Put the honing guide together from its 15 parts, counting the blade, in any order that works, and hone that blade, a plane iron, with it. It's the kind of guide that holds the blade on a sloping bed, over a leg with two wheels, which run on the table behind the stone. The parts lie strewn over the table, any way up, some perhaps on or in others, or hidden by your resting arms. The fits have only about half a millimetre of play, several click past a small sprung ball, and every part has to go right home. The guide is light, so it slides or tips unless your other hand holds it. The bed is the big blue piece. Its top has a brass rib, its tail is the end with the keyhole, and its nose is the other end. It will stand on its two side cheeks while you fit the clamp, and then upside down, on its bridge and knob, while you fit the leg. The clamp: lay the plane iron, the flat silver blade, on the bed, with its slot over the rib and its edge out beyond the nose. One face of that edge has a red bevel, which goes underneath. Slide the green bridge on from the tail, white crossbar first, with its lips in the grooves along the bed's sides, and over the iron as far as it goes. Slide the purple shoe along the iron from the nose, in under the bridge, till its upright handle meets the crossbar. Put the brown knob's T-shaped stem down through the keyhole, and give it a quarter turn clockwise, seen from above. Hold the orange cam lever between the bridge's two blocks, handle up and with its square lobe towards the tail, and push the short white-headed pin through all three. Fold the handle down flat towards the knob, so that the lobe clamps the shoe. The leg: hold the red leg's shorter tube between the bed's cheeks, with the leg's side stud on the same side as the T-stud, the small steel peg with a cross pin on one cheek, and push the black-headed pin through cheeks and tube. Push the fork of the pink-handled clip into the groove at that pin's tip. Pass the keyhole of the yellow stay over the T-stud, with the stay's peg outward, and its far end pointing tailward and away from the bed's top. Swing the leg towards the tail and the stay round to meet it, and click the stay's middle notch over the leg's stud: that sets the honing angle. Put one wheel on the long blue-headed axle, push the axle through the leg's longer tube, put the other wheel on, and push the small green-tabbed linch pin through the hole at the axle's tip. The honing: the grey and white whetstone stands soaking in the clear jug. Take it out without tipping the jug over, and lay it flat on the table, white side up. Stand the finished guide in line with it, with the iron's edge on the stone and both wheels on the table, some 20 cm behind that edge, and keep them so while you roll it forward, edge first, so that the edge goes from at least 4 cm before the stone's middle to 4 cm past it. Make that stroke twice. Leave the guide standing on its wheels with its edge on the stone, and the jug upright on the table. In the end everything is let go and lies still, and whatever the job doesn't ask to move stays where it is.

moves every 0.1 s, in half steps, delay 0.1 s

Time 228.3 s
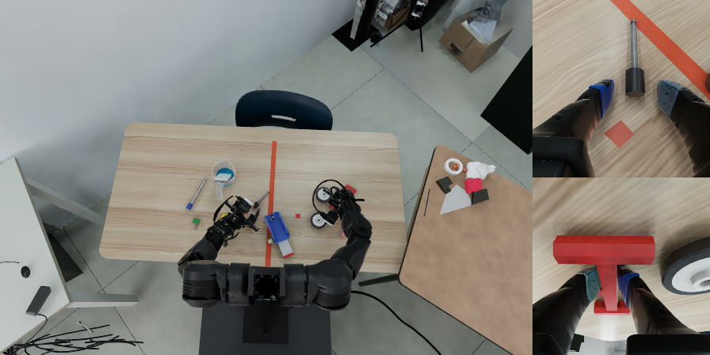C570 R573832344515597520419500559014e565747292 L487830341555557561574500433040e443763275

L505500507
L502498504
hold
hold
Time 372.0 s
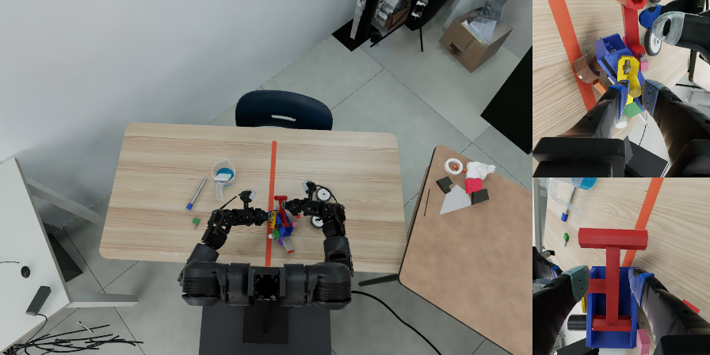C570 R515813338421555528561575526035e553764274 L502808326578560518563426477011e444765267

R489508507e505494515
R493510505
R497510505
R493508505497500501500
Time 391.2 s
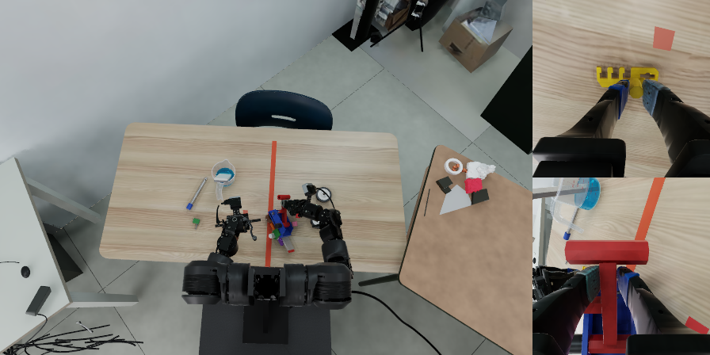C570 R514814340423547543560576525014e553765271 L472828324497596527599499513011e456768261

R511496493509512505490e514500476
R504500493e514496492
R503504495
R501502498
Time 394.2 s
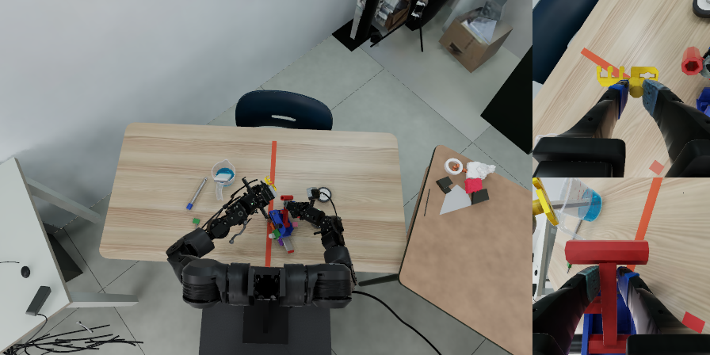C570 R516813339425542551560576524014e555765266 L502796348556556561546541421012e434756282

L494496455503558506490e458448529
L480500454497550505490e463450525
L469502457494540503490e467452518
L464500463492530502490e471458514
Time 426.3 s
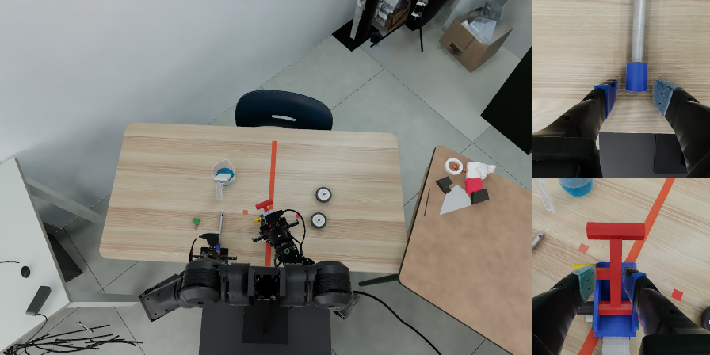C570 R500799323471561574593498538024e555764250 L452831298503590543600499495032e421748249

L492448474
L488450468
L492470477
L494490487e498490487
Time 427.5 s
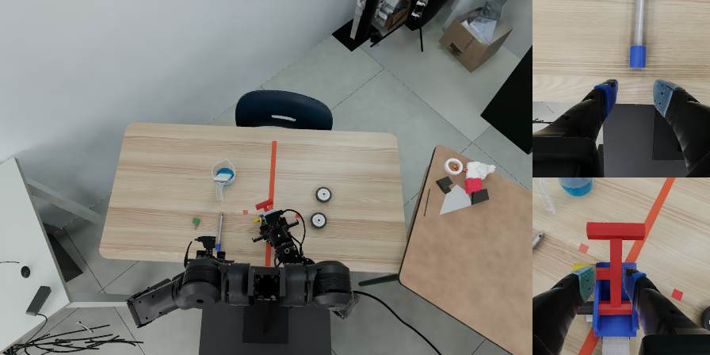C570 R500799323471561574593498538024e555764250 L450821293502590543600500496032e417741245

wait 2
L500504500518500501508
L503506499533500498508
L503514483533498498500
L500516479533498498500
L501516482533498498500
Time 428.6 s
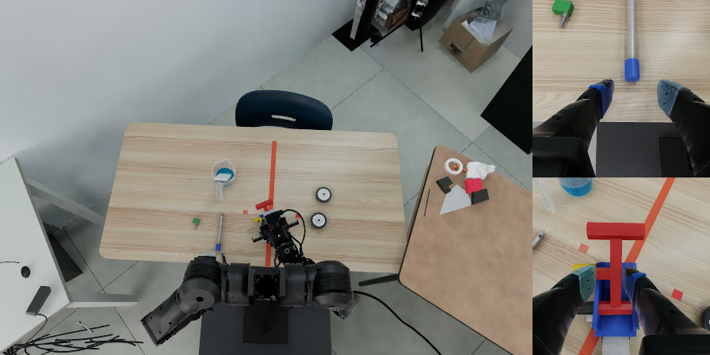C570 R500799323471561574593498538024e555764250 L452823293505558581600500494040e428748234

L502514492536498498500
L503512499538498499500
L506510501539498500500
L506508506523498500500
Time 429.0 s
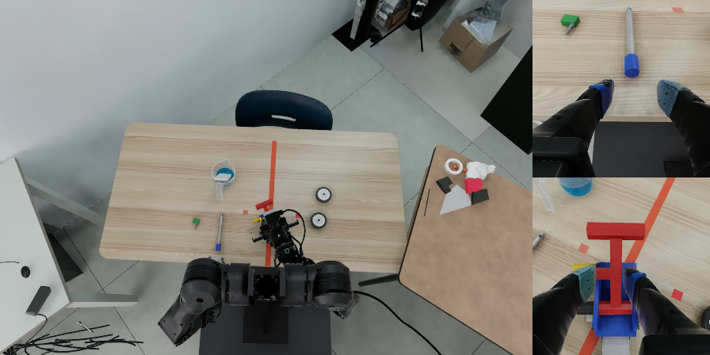C570 R500799323471561574593498538024e555764250 L451825289506534594600500494040e437754234

L507504511507498500500
L506498510
L501498505
L501498505
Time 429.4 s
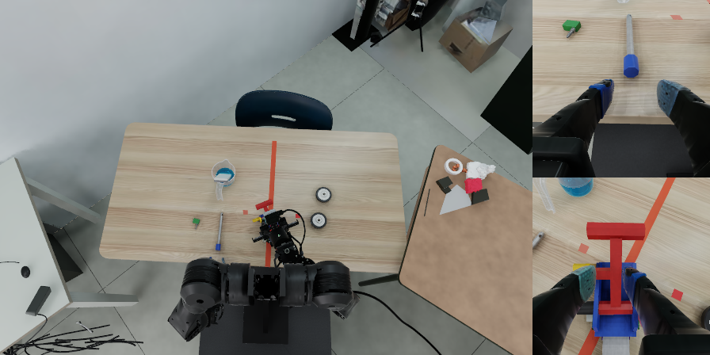C570 R500799323471561574593498538024e555764250 L452826290505529596600500495040e442758236

L500498504
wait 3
L499502506
L500504512
L500504516
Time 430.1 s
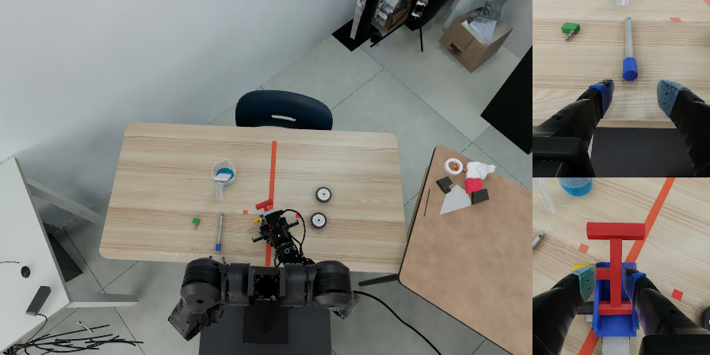C570 R500799323471561574593498538024e555764250 L452826291505528596600500495040e442759237

L501506514
L501508514
L501508514
L501506514
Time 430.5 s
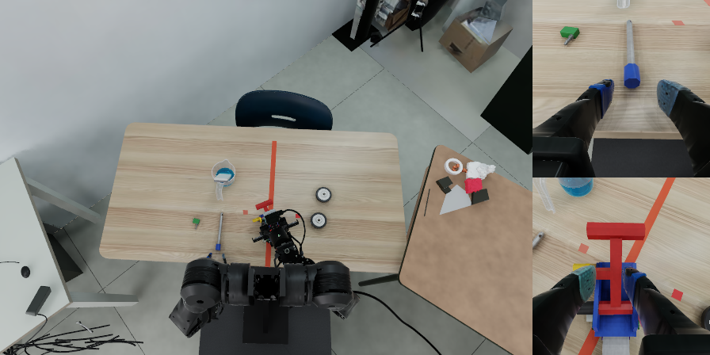C570 R500799323471561574593498538024e555764250 L452826294505527596600501495040e442760239

L501506514
L504506514
L503508515
L503508515
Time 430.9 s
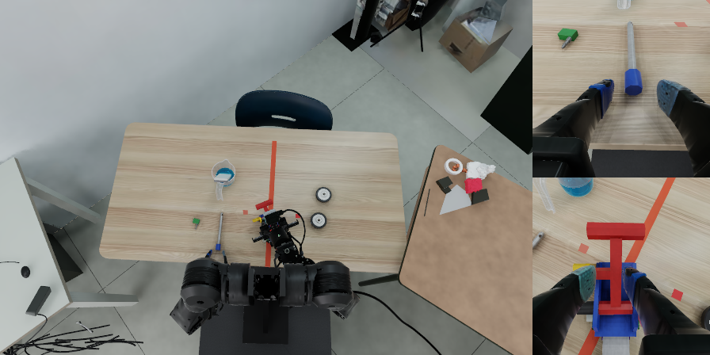C570 R500799323471561574593498538024e555764250 L452827297505527596600501495040e442761240

L501506514497500501500
L503506515
L501506514
L500506516
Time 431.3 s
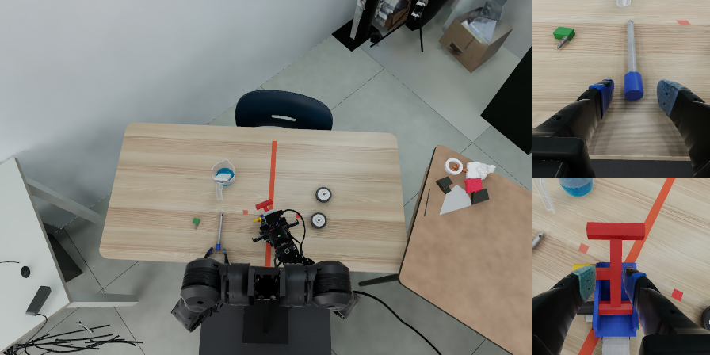C570 R500799323471561574593498538024e555764250 L452828300505528596600500495040e443761242

L500506512
L503504506
hold
L502502497
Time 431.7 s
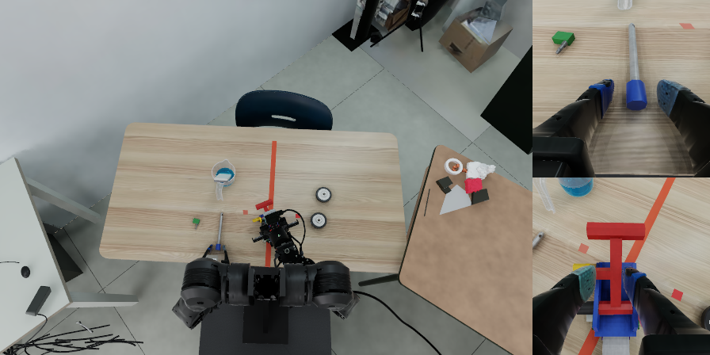C570 R500799323471561574593498538024e555764250 L452829302505528596600501495040e443762243

L502502497
L502504497
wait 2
L500500500498500499460
L500500500498500499460
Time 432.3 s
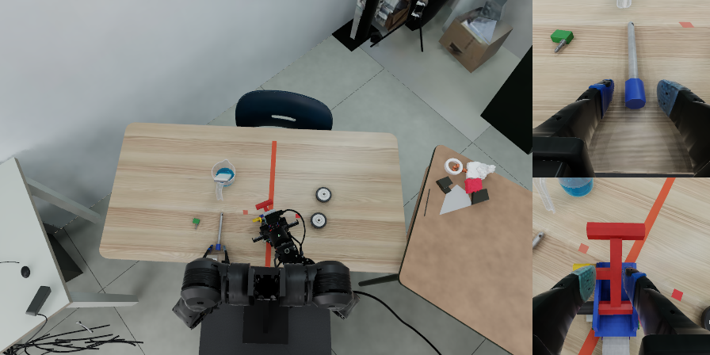C570 R500799323471561574593498538024e555764250 L452829302505529596600501495032e443762243

L499498502500500500476
L498500499500500500484
L498500499500500500484
L498500499500500500484
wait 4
R529492498502506501540
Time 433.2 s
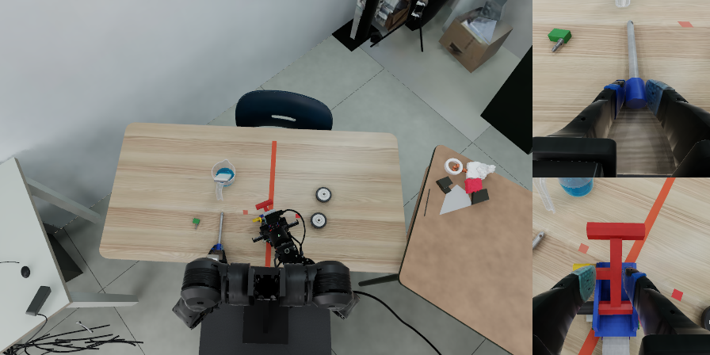C570 R500799323471561574593498538024e556764249 L452829302505529596600500495018e443762243

R558482496503514502540
R567482495504516500540
R568494493506516501528e517478454
R573506494505518503516e511478449
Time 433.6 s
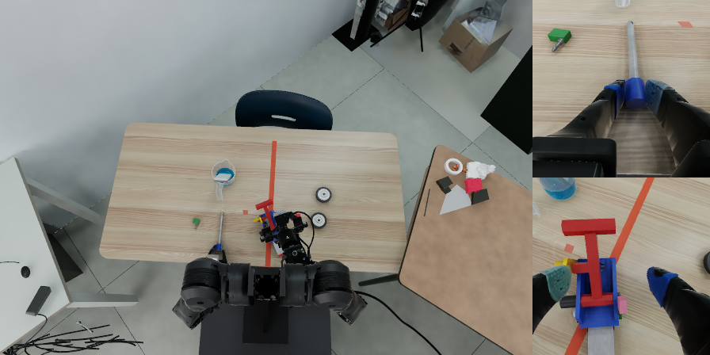C570 R509797322476558578595498530075e560761245 L452829302505529596600500495018e443762243

R569514489502518501505
R566520490503516499500
R568530491503516502500
R565534491503516499500
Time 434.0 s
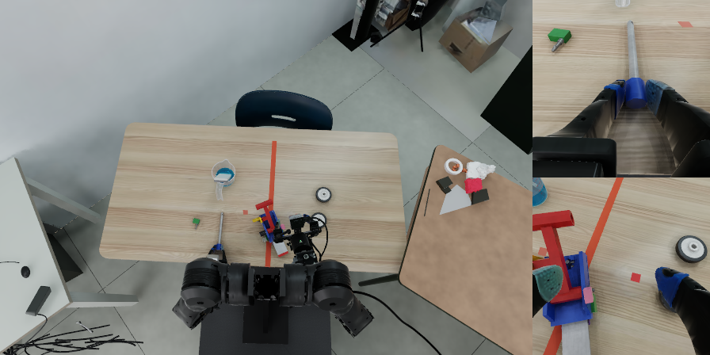C570 R522799321485555582598500518086e562757238 L452829302505529596600500495018e443762243

R561540491501514498500e492492477
R558546492502514501500e488496481
R554548490502514501500
R550552489500512500500
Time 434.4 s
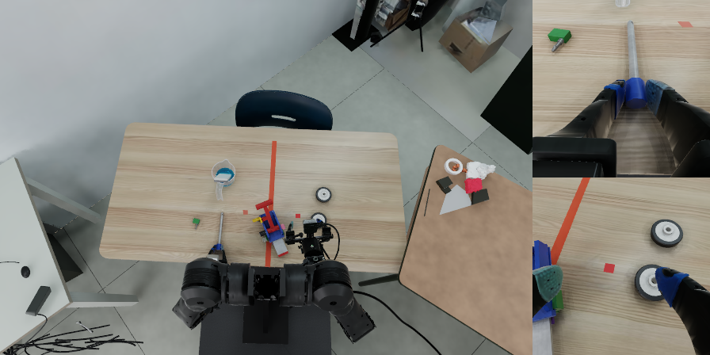C570 R534806320493552585600499509086e562756234 L452829302505529596600500495018e443762243

R546552492501512503500
R544550495502512501500
R528530500502508501500
R518524501502506501500
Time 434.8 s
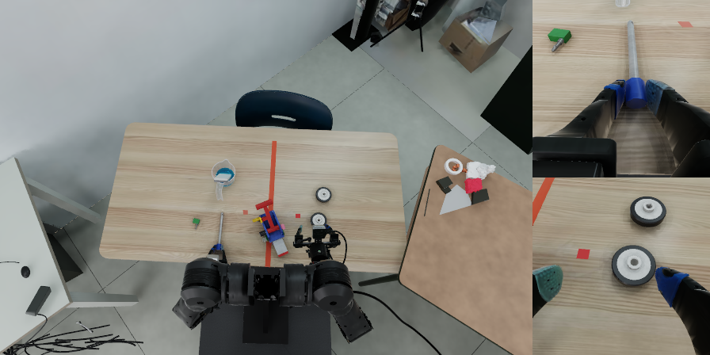C570 R543816318499552585600499502086e560756234 L452829302505529596600500495018e443762243

R517522503502506501500
R518526501
R515520502502504501500
R512516503
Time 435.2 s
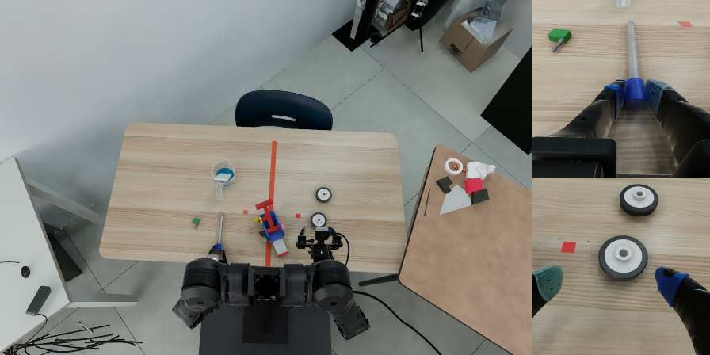C570 R546820317501551586600499499086e559758235 L452829302505529596600500495018e443762243

R508514502501504503500
R507510504
R508510502
R510512503502504501500
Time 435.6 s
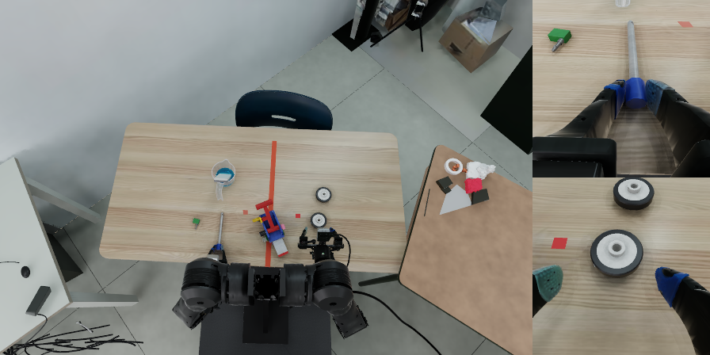C570 R548823317502551586600500498086e558759237 L452829302505529596600500495018e443762243

R507510504
R502504504
hold
R500498504
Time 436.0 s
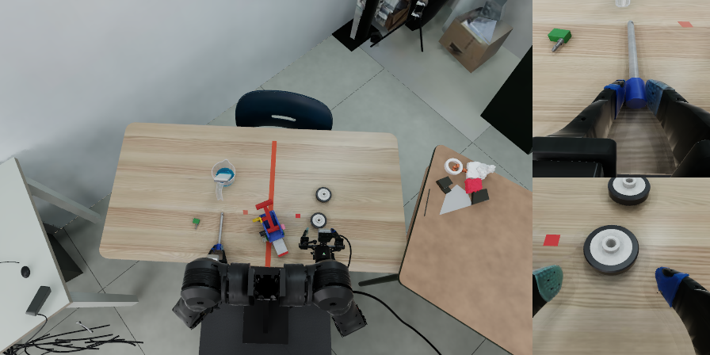C570 R549825317503551586600500497086e557759237 L452829302505529596600500495018e443762243

R500498504
hold
hold
hold
hold
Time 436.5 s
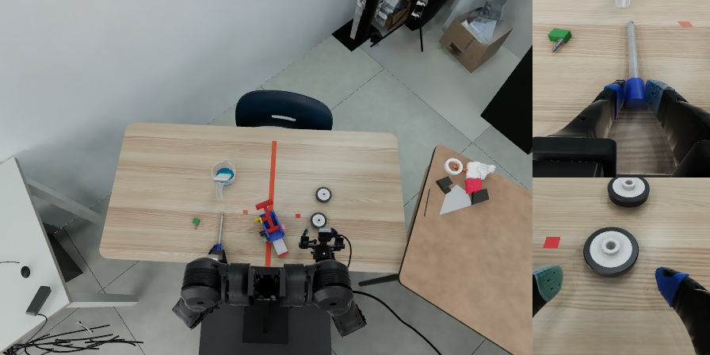C570 R549825318503550586600500496086e557760238 L452829302505529596600500495018e443762243

R500502504
R499506509
R499508513
R498508515
R498506515
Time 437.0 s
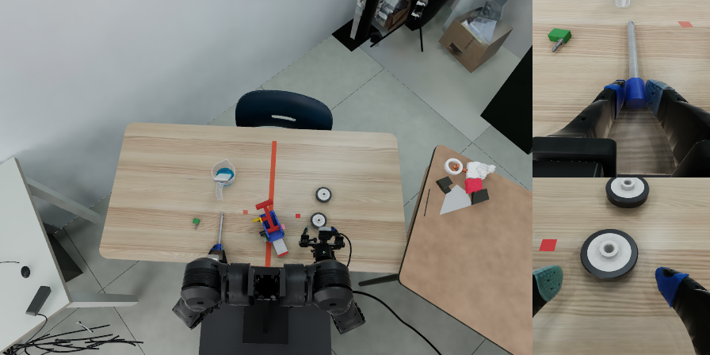C570 R550826319504550586600500496086e557760239 L452829302505529596600500495018e443762243

R496506514
R495508513
R495508513
R495508513502498501500
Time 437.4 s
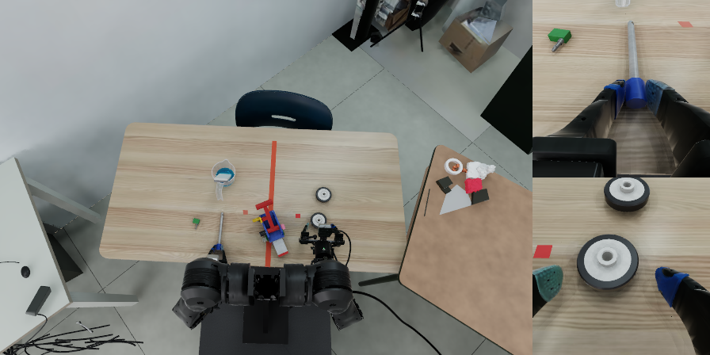C570 R550827322504550586600500495086e556762242 L452829302505529596600500495018e443762243

R496508514
R497508512
R496506514
R495506513
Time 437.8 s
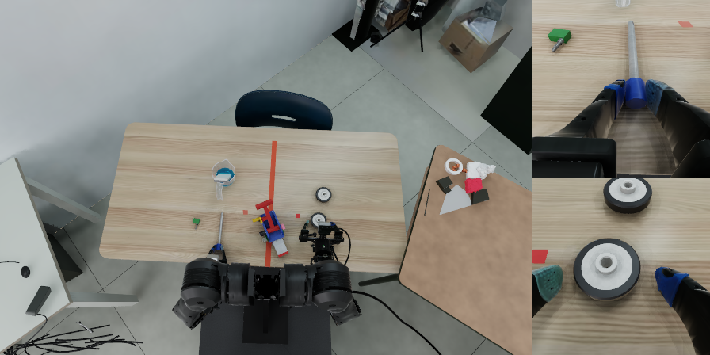C570 R550829325504550587600501495086e555763245 L452829302505529596600500495018e443762243

R495506513
R496508514
R497506510
R495502504
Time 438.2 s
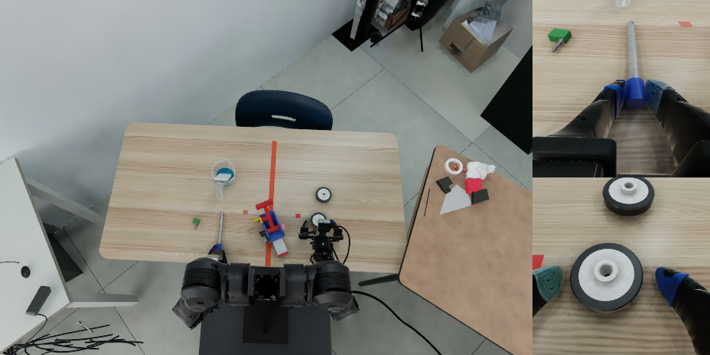C570 R550830327504550587600501495086e554764247 L452829302505529596600500495018e443762243

R495500501
hold
hold
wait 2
R498500499500498500460
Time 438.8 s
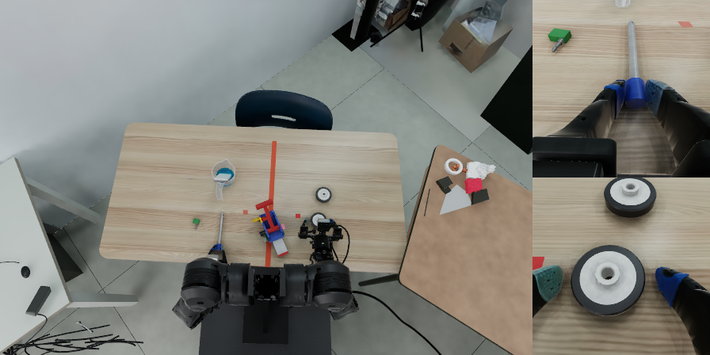C570 R550830328503550587600501496086e554764248 L452829302505529596600500495018e443762243

R500500500500498500460
R501500498500498500460
R501500498500500500460
R500500500500500500460
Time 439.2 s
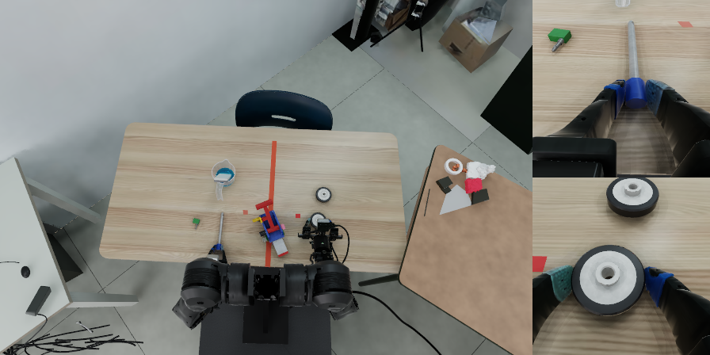C570 R549830328502550587600502496064e554764248 L452829302505529596600500495018e443762243

R500500500500500500460
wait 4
R503474499
R503448499
R503458502
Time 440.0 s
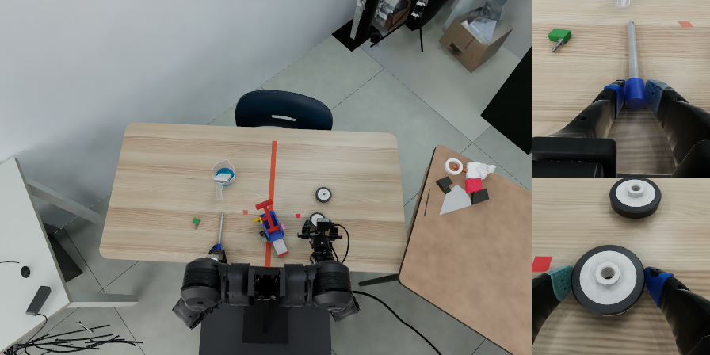C570 R548827328501551586600502497064e555764246 L452829302505529596600500495018e443762243

R506482501
R505498499
R507498500
R506498501
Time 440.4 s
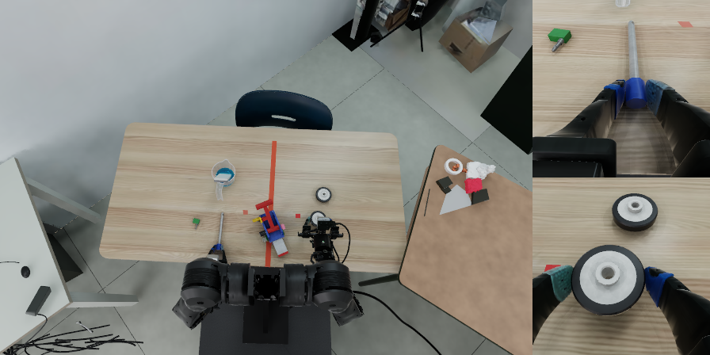C570 R548824328501550587600502498064e557762244 L452829302505529596600500495018e443762243

R506498501
hold
hold
R500500500499504502490e498500499
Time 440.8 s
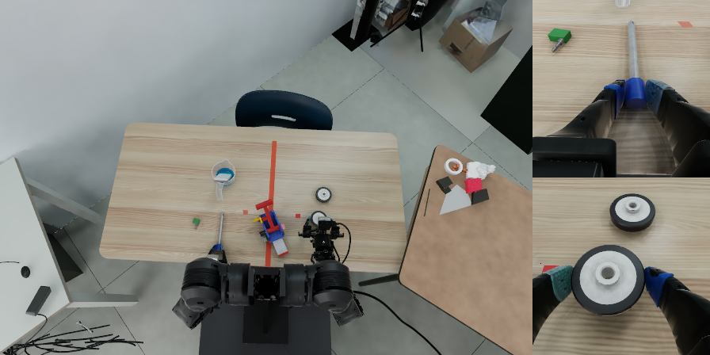C570 R549824328502550587600502497064e557762244 L452829302505529596600500495018e443762243

R501498503497508505490e495502497
R498496503493512512490e491502495
R497492505492518518490e489502496
R493488505489522524490e485504494
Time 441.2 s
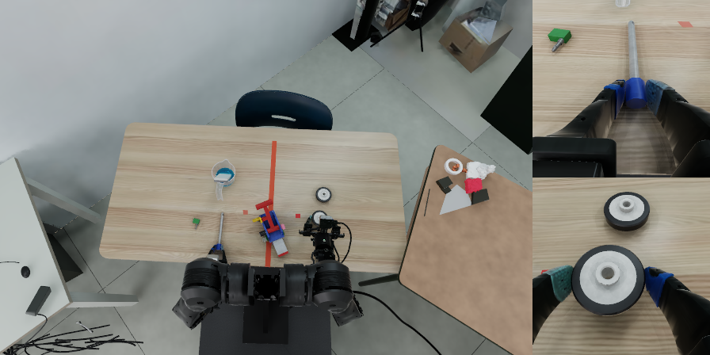C570 R550823328505553585599506490064e556762244 L452829302505529596600500495018e443762243

R487484506485524530490e482504492
R481478505485524538490e480504491
R473472503484522544490e478504490
R463466500484520548490e476504489
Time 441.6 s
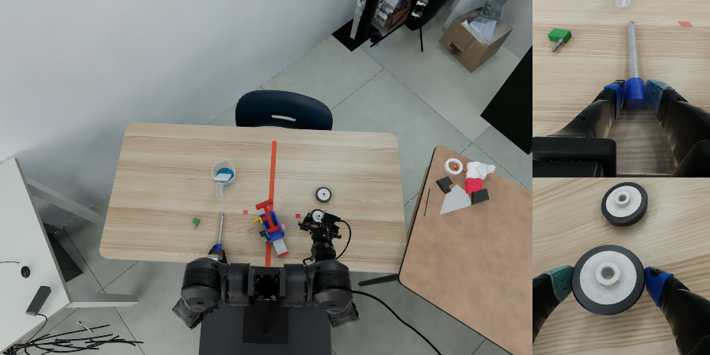C570 R547821329505564577593526473064e553763242 L452829302505529596600500495018e443762243

R453456498483518553490e475504490
R445444496484512556490e474502490
R438432495488506558490e474502490
R435420493492502558490e474502490
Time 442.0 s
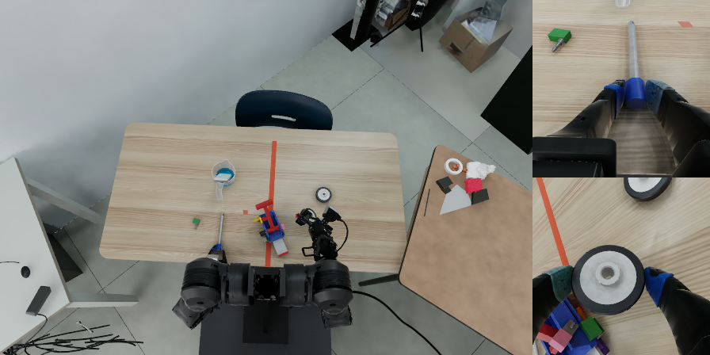C570 R537812327486572567574553458064e549763240 L452829302505529596600500495018e443762243

R434412487496498555490e474500490
R436406484498494552490e474500490
R440404479500490548490e474500492
R446402478502486545490e476500493
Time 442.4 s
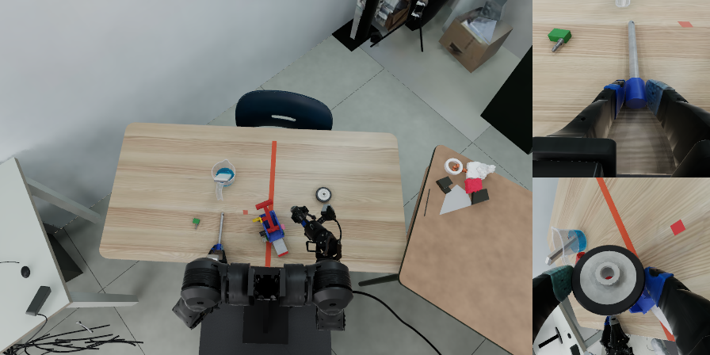C570 R524794324457564563550575457064e544763238 L452829302505529596600500495018e443762243

R452408475503486539490e481500493
R461418475505486531490e482498494
R468434475505488524490e485498494
R479452481503492518490e489498496
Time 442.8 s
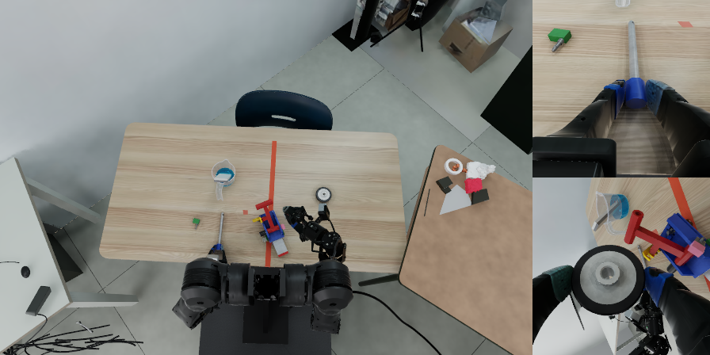C570 R515777319436550558534587463064e541763237 L452829302505529596600500495018e443762243

R486470488502494513490e492500498
R493488496501498505490e496500500
R498496499
R497496498
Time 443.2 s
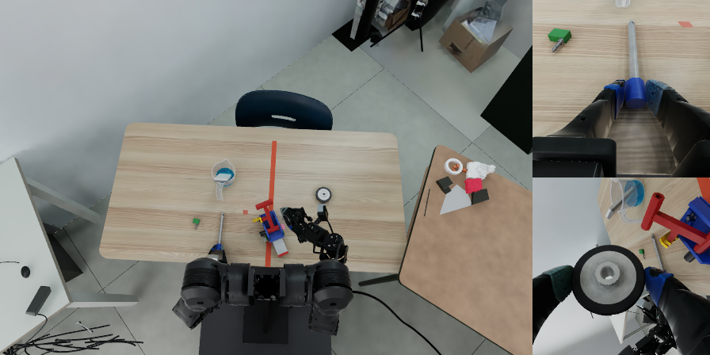C570 R513772317431545557529589465064e539763236 L452829302505529596600500495018e443762243

R496498500
R497498501
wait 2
L498474499
L496450500499500502490
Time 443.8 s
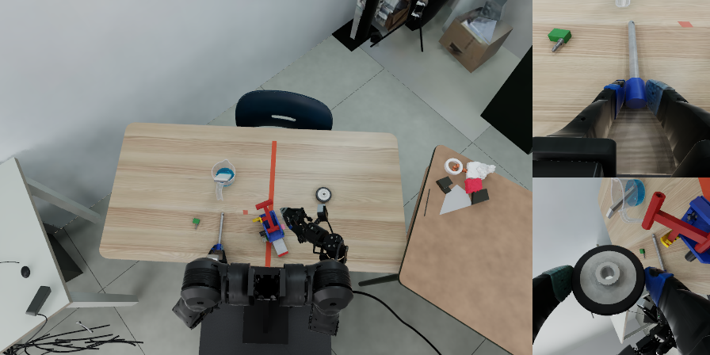C570 R513772317431544557529589466064e539763236 L453829302505529596600500494018e442762243

L493460496
L490488490
L494502494
hold
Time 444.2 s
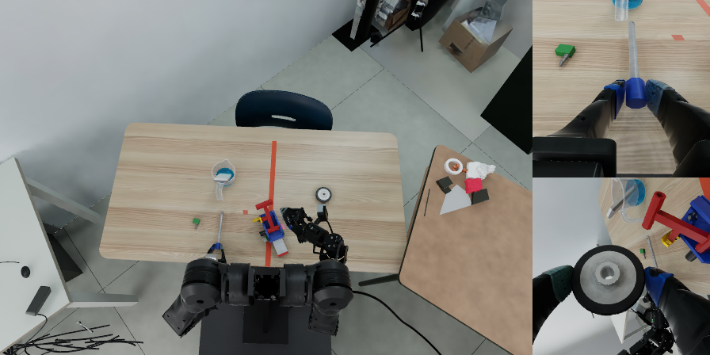C570 R513772317431544557529589466064e539763236 L453823302506529595600500493018e438758239

hold
L498496503502500504490e500500500
L502488513508506507490e498500503
L508474523513514510490e493498505
L512460532519522515490e487496506
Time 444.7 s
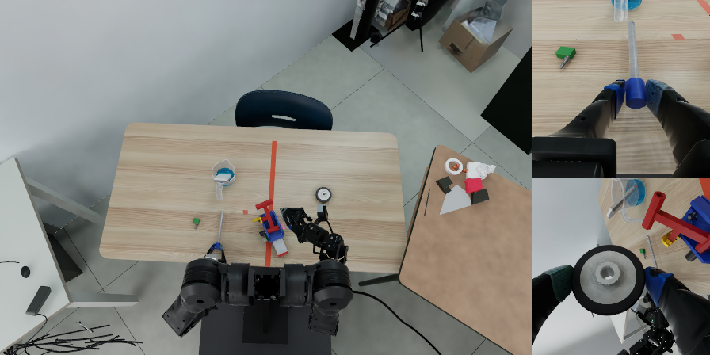C570 R513772317431544557529589466064e539763236 L453822302508528596600503491018e437757239

L516448541526530519490e482496511
L519442543532534525490e480496514
L522436542536538530490e479494516
L526434538537542533490e477492517
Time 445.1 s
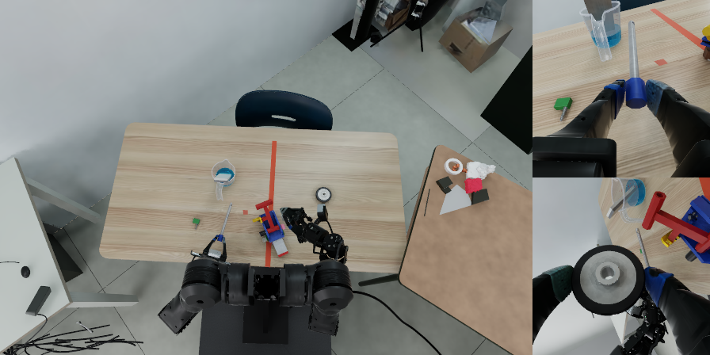C570 R513772317431544557529589466064e539763236 L457813309526513596593521472018e434756240

L528432532538544534490e474490517
L530436524539544536490e474490517
L529442517541542537490e477488517
L527448509539542536490e477488517
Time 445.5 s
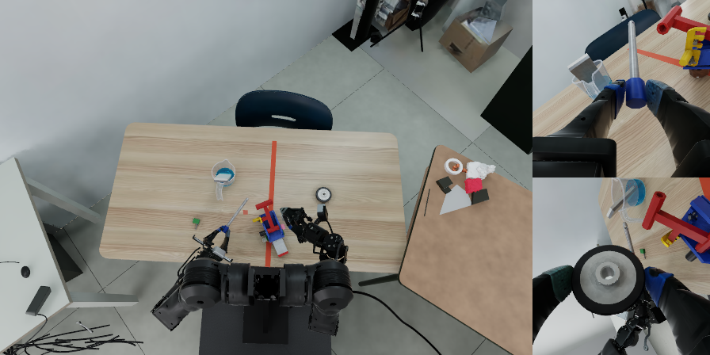C570 R513772317431544557529589466064e539763236 L463801313553500585573552455018e430755243

L525456505535540536490e478488515
L521464500531536534490e480488514
L515474497529530530490e483490513
L511482497523526525490e487492511
